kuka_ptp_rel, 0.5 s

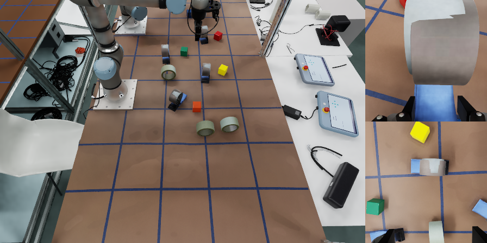R joints 89 -89 91 -92 -85 0, 506 -222 328, -2 9 -100, -2 -100 -9, 88. L joints -51 -110 -104 -72 59 117, 557 481 118, 13 -54 -83, -96 -29 4, 54. Camera 430 -1154 989, -1 50 -86, 100 0 -1

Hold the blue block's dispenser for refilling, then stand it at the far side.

L: PTP_REL {A1 -12.41, A2 -10.99, A3 18.89, A4 -8.30, A5 0.91, A6 -0.47}
L: GRIP(13.6)
